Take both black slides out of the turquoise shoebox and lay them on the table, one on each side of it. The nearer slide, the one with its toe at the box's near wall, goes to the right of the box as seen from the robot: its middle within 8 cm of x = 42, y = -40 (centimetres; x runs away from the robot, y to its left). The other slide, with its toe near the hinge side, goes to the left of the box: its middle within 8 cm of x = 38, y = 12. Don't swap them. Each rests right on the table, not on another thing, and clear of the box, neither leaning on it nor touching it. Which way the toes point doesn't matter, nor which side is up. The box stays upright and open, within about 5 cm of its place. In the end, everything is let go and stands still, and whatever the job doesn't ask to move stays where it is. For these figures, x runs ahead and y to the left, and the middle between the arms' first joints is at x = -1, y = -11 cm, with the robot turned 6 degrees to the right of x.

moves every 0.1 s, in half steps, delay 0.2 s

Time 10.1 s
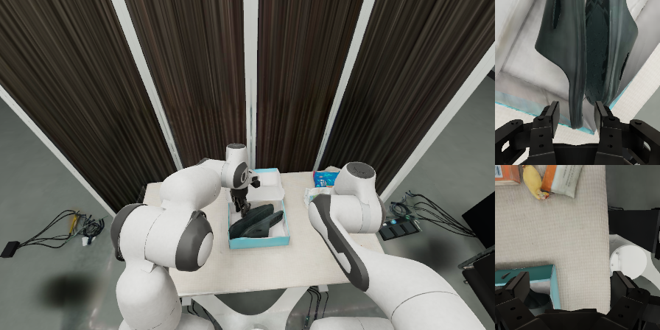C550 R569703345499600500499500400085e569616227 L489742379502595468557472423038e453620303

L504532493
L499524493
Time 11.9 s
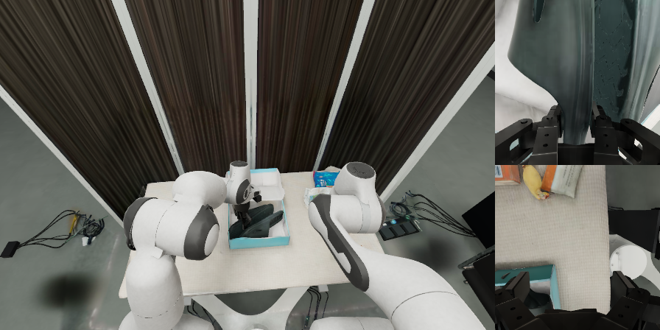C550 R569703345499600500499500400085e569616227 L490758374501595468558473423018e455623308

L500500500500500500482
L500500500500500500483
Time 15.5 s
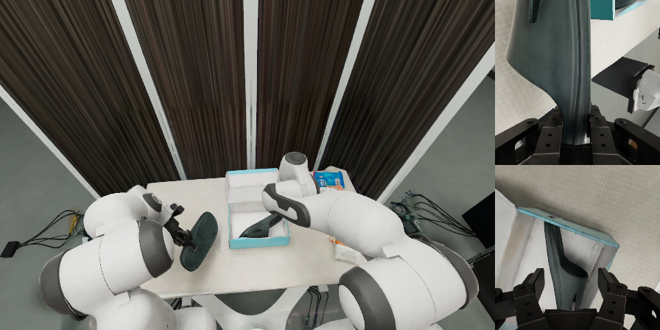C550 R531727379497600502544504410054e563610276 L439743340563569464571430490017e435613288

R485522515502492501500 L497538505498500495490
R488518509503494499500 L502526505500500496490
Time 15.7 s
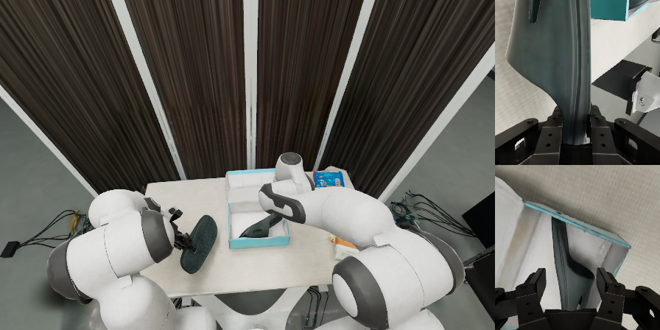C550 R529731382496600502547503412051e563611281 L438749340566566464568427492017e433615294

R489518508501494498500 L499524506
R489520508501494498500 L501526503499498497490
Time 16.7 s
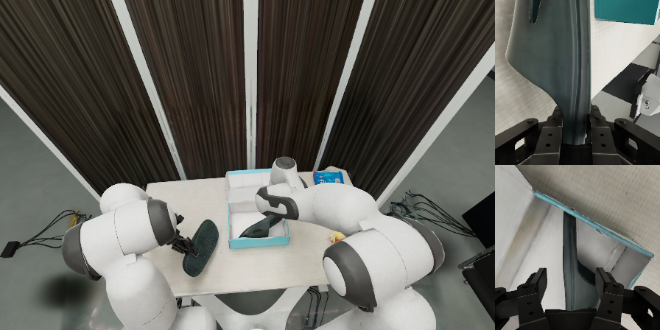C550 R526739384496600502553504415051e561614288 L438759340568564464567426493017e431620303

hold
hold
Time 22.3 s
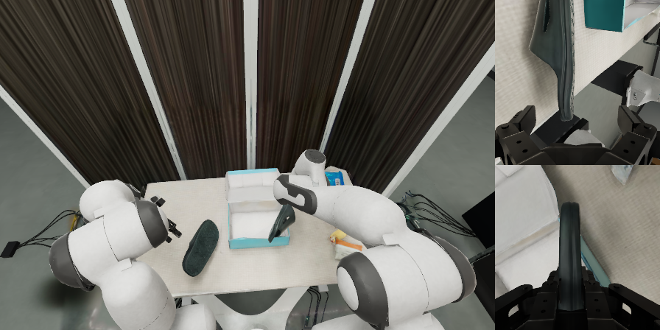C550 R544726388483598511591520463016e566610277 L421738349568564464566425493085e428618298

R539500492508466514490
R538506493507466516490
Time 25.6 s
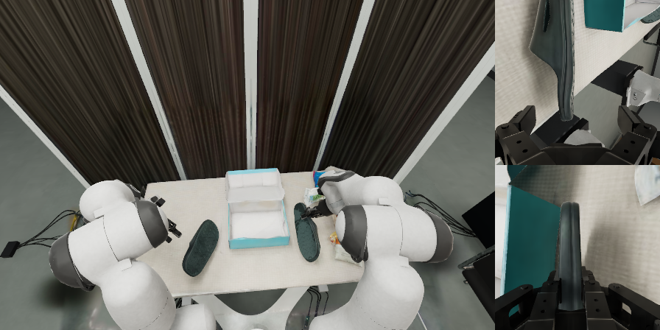C550 R564758385442581508581556518016e574621304 L421738349568564464566425493085e428618298

R500498500500500500540
R502498501500500500540
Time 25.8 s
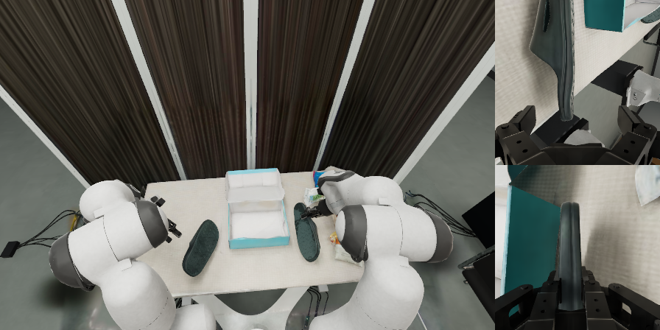C550 R564758385442581508581556518016e574621304 L421738349568564464566425493085e428618298

R503496499500500500540
R505492498500500500540
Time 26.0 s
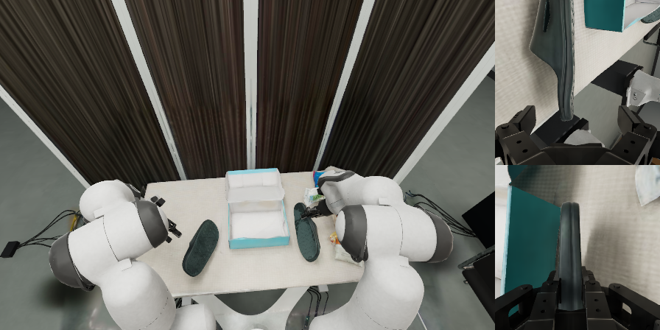C550 R563759385442581508581556518026e574621304 L421738349568564464566425493085e428618298

R515474497500500500540
R525458496500500500540
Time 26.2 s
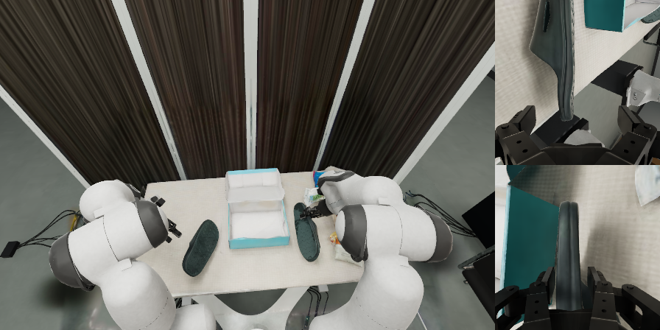C550 R564759386442581508581556518044e574621304 L421738349568564464566425493085e428618298

R537438491499500502532
R542430486497498501523
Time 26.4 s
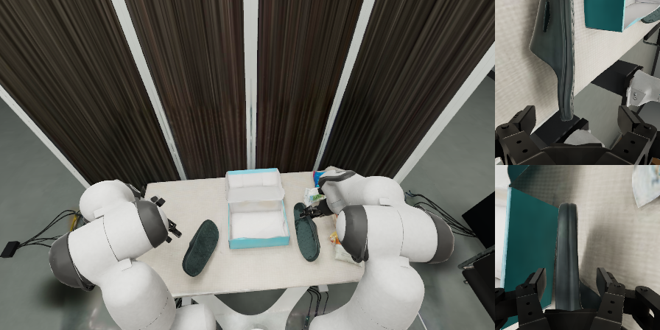C550 R566755386442581509581555519062e575620302 L421738349568564464566425493085e428618298

R543424487497498501514
R542418491497500501505
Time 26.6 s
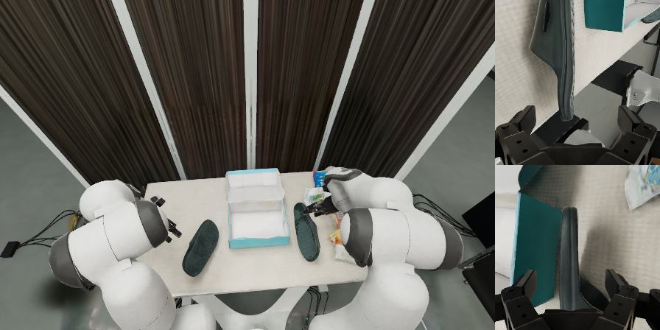C550 R572747385442581508581556519082e576617296 L421738349568564464566425493085e428618298

R534428491
R529438489
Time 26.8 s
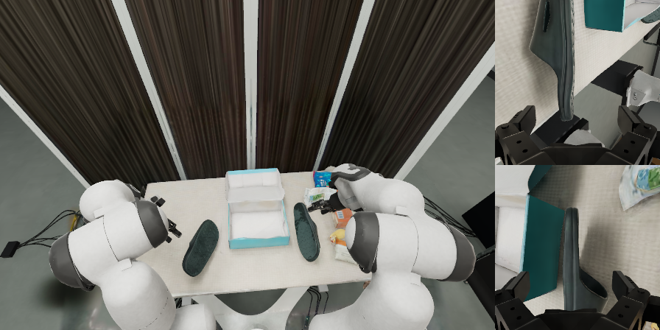C550 R576739385442581509581556519085e577615292 L421738349568564464566425493085e428618298

R512468491
R504488493
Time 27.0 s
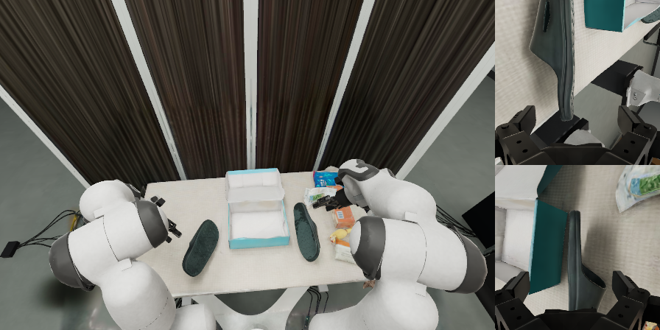C550 R578735384442581508581556519085e577614290 L421738349568564464566425493085e428618298

R501500494
R502500496
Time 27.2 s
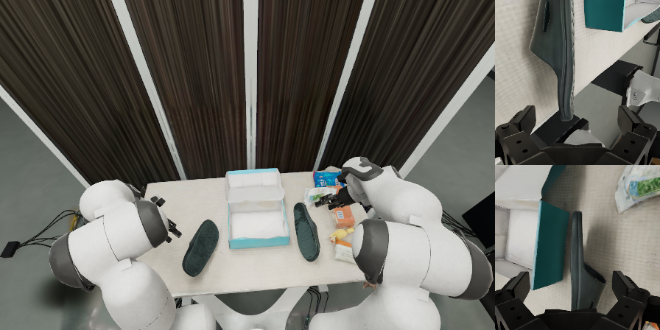C550 R578733384441581508580557518085e577614289 L421738349568564464566425493085e428618298

R502496496
R502496496
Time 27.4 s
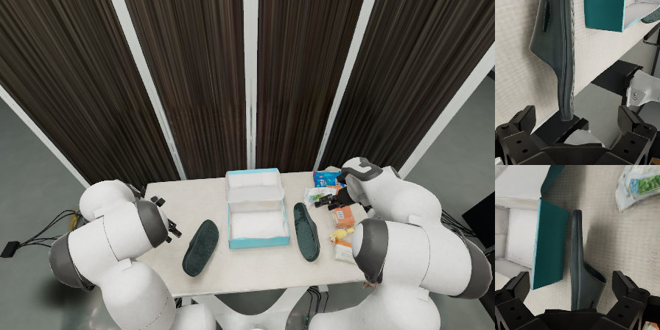C550 R578734384442581508580556518085e577614289 L421738349568564464566425493085e428618298

R500496496
R500496496
R502496496
R502496496
R502496496
R502496496
R502496496
R500496496
R499496497
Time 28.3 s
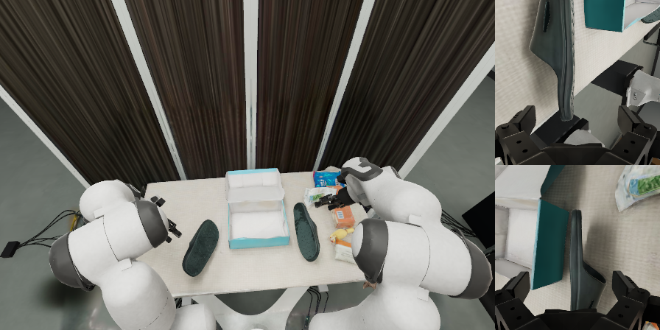C550 R578733384442581508581556518085e577614289 L421738349568564464566425493085e428618298

hold
hold
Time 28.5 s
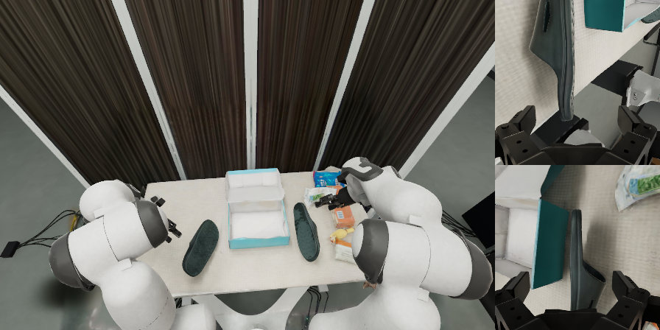C550 R578733384442581508581556518085e577614288 L421738349568564464566425493085e428618298

hold
hold
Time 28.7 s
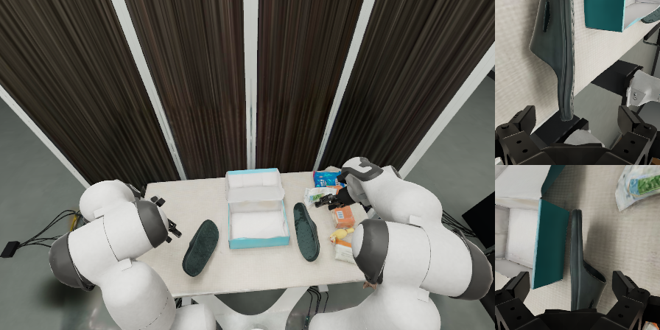C550 R578733384442581508581556518085e577614288 L421738349568564464566425493085e428618298

hold
hold
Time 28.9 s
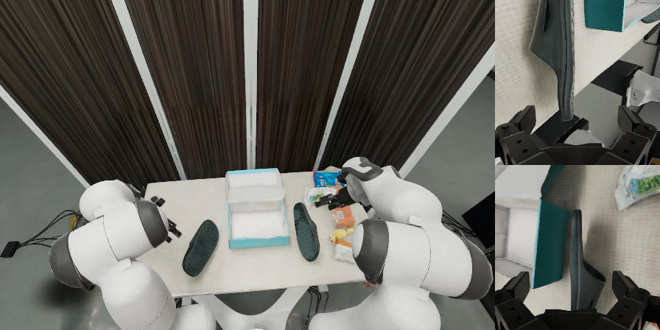C550 R578733384442581508581556518085e577614288 L421738349568564464566425493085e428618298

hold
hold
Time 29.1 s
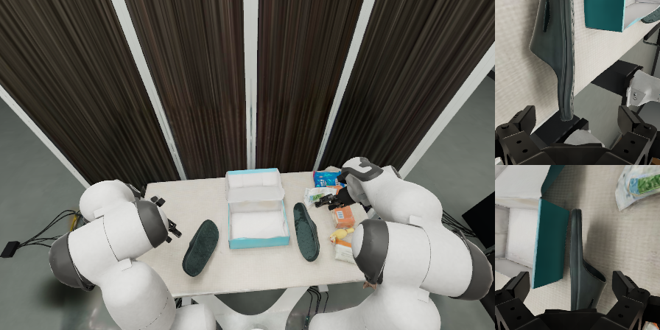C550 R578733384442581508581556518085e577614288 L421738349568564464566425493085e428618298

done
